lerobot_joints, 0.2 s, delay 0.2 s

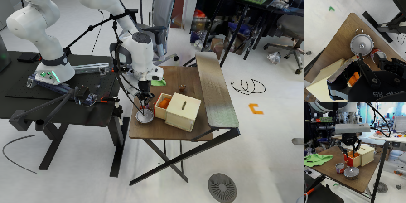R joints -13 24 -5 -127 3 151 -65, 524 -168 154, -1 -1 -100, -71 70 0, 35. Camera 644 -761 822, -9 66 -74, 99 13 0
{"j1.pos": -12.6, "j2.pos": 24.3, "j3.pos": -4.8, "j4.pos": -126.6, "j5.pos": 2.9, "j6.pos": 150.7, "j7.pos": -65.3, "grip.pos": 40}

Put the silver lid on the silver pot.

{"j1.pos": -12.7, "j2.pos": 24.7, "j3.pos": -4.7, "j4.pos": -126.1, "j5.pos": 3.0, "j6.pos": 150.8, "j7.pos": -65.4, "grip.pos": 41}
